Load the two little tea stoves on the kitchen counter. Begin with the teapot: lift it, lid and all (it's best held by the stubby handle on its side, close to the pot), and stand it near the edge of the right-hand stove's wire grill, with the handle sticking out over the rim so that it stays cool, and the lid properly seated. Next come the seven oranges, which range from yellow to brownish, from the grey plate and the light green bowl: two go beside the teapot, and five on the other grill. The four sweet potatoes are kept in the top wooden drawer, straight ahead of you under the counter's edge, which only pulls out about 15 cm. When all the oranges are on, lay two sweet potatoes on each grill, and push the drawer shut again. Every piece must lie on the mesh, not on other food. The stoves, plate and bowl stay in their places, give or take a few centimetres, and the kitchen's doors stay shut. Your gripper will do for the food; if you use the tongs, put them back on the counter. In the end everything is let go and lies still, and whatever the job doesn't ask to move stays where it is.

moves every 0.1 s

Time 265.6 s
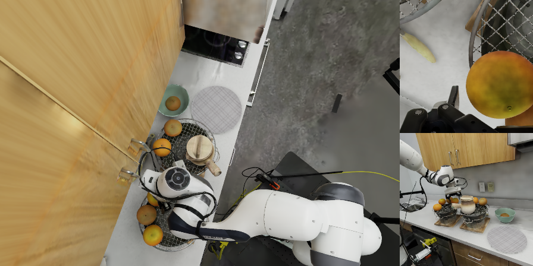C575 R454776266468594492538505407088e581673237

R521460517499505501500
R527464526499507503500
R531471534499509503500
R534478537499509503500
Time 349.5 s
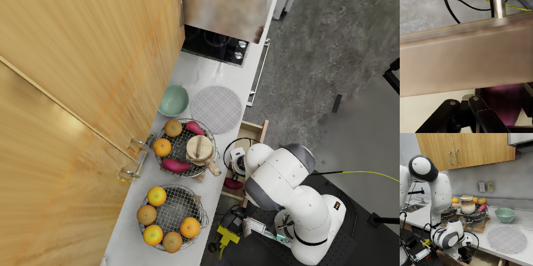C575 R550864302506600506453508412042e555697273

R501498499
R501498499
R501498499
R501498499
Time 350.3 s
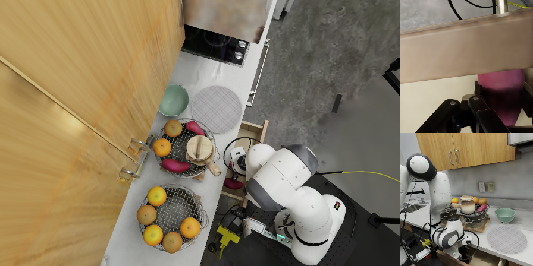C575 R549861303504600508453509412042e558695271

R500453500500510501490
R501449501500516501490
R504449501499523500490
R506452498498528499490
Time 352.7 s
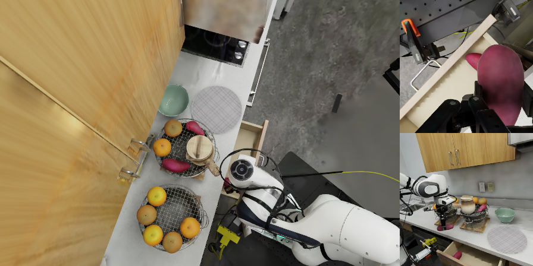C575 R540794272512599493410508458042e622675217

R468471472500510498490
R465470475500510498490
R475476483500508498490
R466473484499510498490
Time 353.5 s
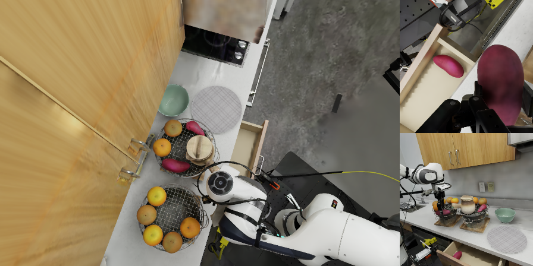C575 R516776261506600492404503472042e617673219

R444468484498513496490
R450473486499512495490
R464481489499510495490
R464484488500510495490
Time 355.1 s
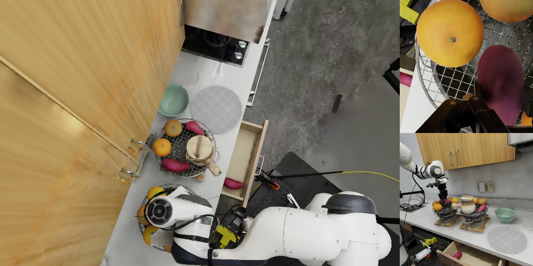C575 R474773248503600497400503500042e586672232

R486521502504505499490
R489518502503504499490
R492515503503503500490
R494512503503503500490
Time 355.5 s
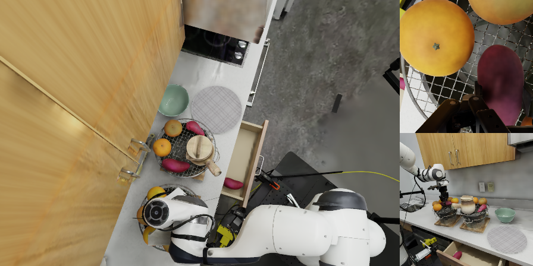C575 R472778248503600498400503501042e582673234

R496511503503503500490
R498511503503503499490
R499512503503503499490
R499512503503503499490
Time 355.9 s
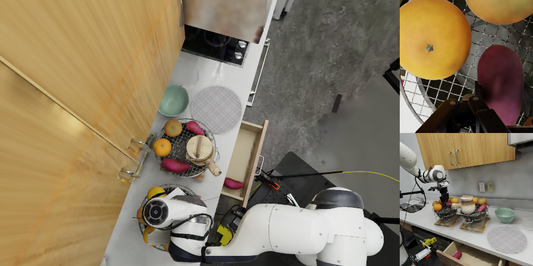C575 R471781248503600498400503502042e581673234

R499510503503503500490
R499507503503503500490
R499504503504503500490
R499502503504503500490
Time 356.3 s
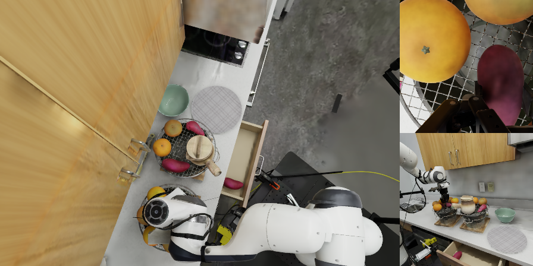C575 R471782248503600498400503502042e580673235

R499502503503503499490
R500502502503503499490
R500502502502502499490
R499501502
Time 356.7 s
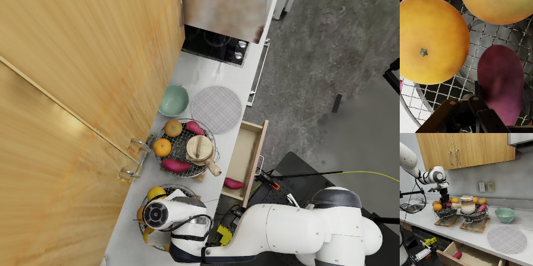C575 R471783248503600500400503503042e580673235

hold
R499500502
R499499502
R499499501
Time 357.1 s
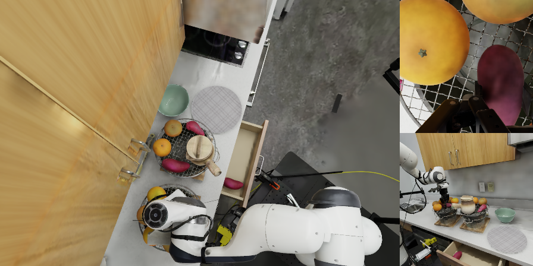C575 R471783249504600500400504504042e580673235

hold
hold
hold
hold
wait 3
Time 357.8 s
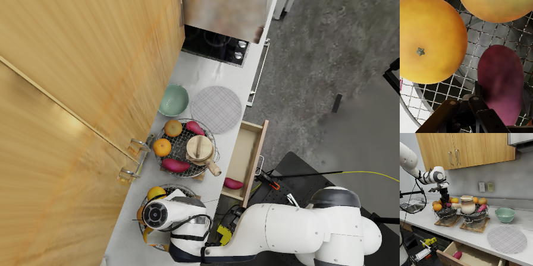C575 R471783249503600500400503504042e580673235

hold
R501500500500500500514
R501500500500500500513
R501499500500500500513
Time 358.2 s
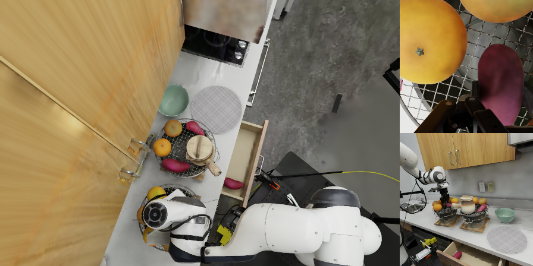C575 R471783249504600500400504504052e579673235

R501500500500500500507
hold
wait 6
R501487500
R500474500
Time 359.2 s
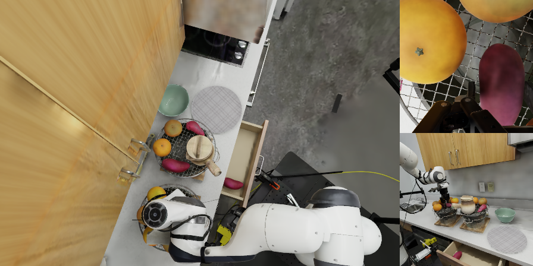C575 R471782249503600500400503504056e580673235

R504463502500499500500
R508456504500498500500
R520459509498494500500
R530464513497491501500
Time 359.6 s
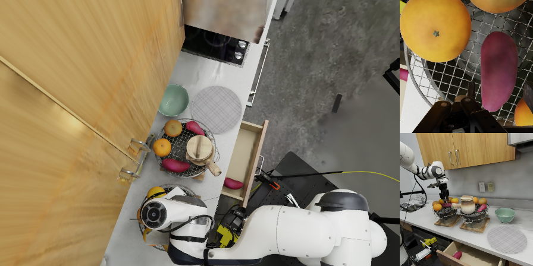C575 R472772251503600502400503502056e584672233

R528475511496493501500
R535481512496492501500
R541486512495490501500
R548487514495489501500
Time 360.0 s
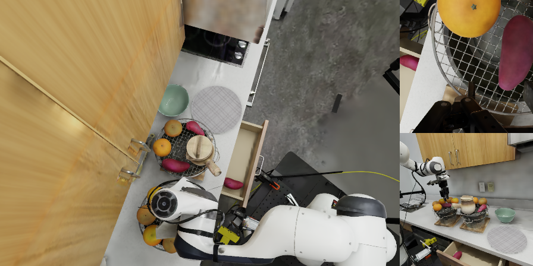C575 R480765256503600500400503493056e592671230

R540489510495491501500
R543490510495490502500
R545492509495489502500
R550493511495488502500
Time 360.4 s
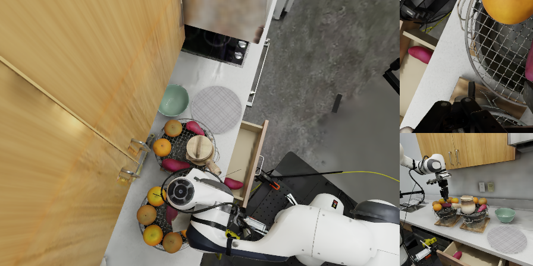C575 R491762262503600498401503483056e600671226

R542494507495490502500
R543497506495490502500
R545499504495489502500
R550502505495487501500
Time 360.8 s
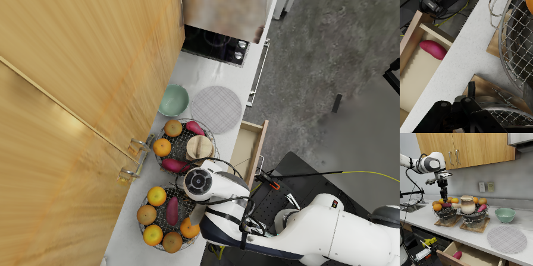C575 R503761266504600496404503474056e609672223

R542502503495490502500
R543506502496489502505
R544510502496488502505
R549513503496487502500
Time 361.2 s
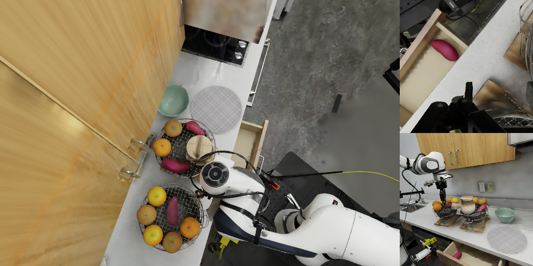C575 R514763268504600494407502464061e617673220

R541511502497489502500
R541515505498489502500
R541519507499488502500
R544525511499486502500
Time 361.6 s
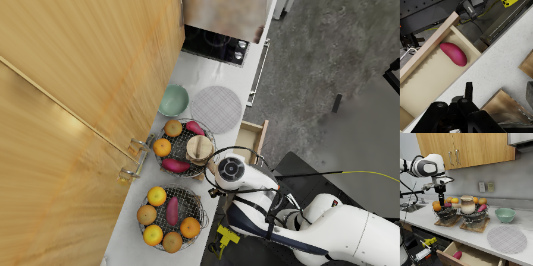C575 R525767269505599491411501454061e624676217

R535521509499489502500
R531524513500489503505
R527528517501489504505
R528533521501488505500
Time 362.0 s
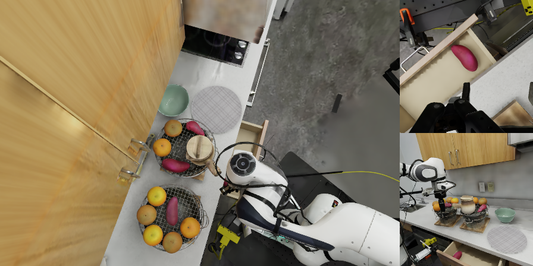C575 R535774273506599491416500445066e628677216

R523528518500490504500
R520529520500490505500
R518530523501489505500
R518534528501489505500
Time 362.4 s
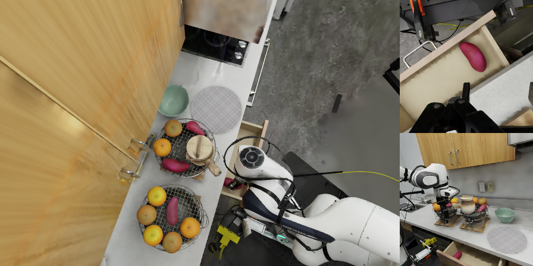C575 R541782279505599491421498438066e629678216

R515529523501491504500
R513532524500491504504
R511534527501490504500
R511538531501489504500
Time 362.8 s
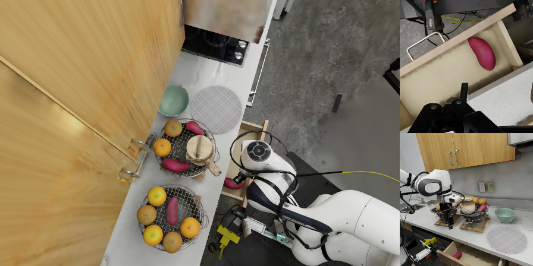C575 R546790286503600491427496432070e627676218

R509532526500491503500
R508534526500491502500
R507536528501490503500
R507541531501489503500
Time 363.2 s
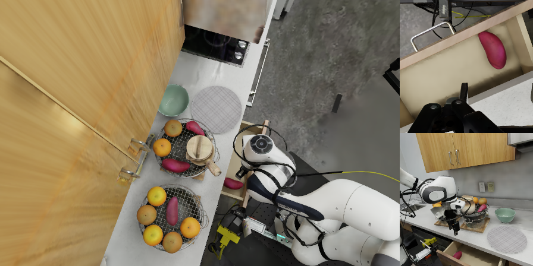C575 R549798293501600491433494426070e621674224

R507535526501491502500
R506538525502490502505
R503540525503489502505
R502541525503488502500
